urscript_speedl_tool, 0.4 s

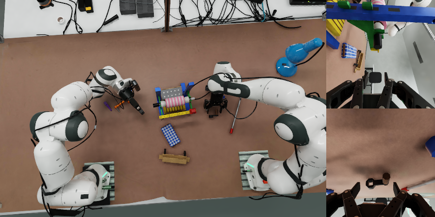R 340 1178 138, 3 70 -72, 100 -1 3, 84. L -127 1036 126, 66 -6 -75, -4 -100 4, 45. Camera 1203, 0 99 14, 100 0 0

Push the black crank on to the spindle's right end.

speedl(in_tool([0.000, -0.001, 0.020, 0.00, 0.00, 0.00]), a=5) # right
rq_move(13) # right
speedl(in_tool([0.000, 0.000, 0.000, 0.00, 0.00, 0.00]), a=5) # left
rq_move(125) # left
